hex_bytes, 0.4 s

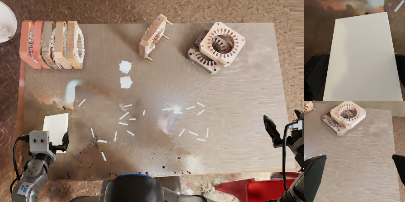R 363 616 90, -14 60 79, 99 1 17, 82. L -281 826 57, 2 67 74, 100 -1 -2, 76. Camera 860, 5 98 20, 100 -5 0

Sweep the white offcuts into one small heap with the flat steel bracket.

8008008008008008000007FA7F9801800800800406
